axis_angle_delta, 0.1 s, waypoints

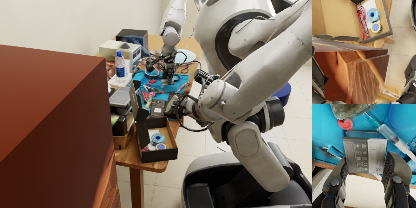R 200 -286 57, 1 0 -100, 7 -100 0, 53. L 213 323 261, 28 -71 -64, -86 11 -50, 120. Camera 349 1063 786, -5 -84 -54, -100 6 0

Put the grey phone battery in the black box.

right position: 0.3 0.6 0.1; rotation: 0.05 0.18 0.98 2.8; gripper: 3.4
left position: 0.0 0.0 0.0; rotation: 0.01 0.13 -0.99 0.1; gripper: 12.1
